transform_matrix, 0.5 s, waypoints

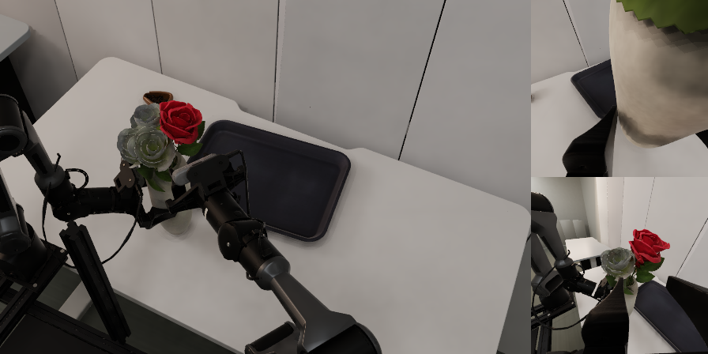R 185 -38 376, 55 82 -18, 83 -55 2, 65. L 245 93 135, 69 -58 -43, -64 -77 0, 93. Camera -374 -452 1205, 56 27 -78, 43 -90 0
right matrix: 0.080 0.833 0.547 0.185 0.164 -0.553 0.817 -0.038 0.983 0.024 -0.181 0.376; gripper: 0.065
left matrix: 0.332 -0.640 0.693 0.245 -0.275 -0.768 -0.578 0.093 0.903 0.001 -0.431 0.135; gripper: 0.093

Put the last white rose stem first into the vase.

right matrix: 0.243 0.746 0.620 0.200 0.252 -0.666 0.702 -0.091 0.937 -0.014 -0.349 0.344; gripper: 0.076
left matrix: 0.332 -0.640 0.693 0.245 -0.274 -0.768 -0.578 0.093 0.903 0.002 -0.431 0.135; gripper: 0.052
